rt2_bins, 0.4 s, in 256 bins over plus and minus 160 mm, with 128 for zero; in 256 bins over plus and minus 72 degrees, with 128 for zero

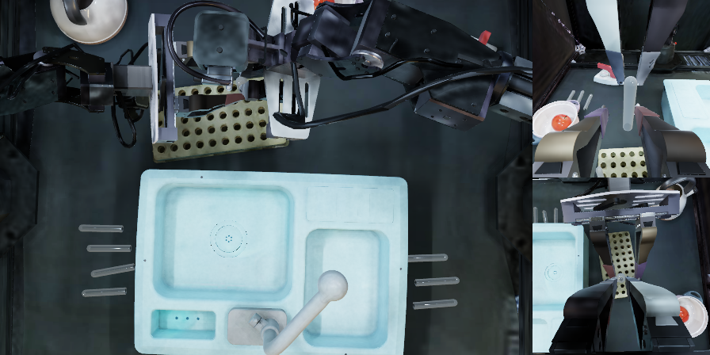R 139 26 269, 3 52 -85, 100 -4 1, 9. L 147 39 223, 6 -94 -33, -100 -6 0, 25. Camera 3 1 875, 4 0 -100, 1 -100 0

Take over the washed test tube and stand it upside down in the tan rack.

0 128 128 128 128 128 128 255 131 162 143 127 140 139 148
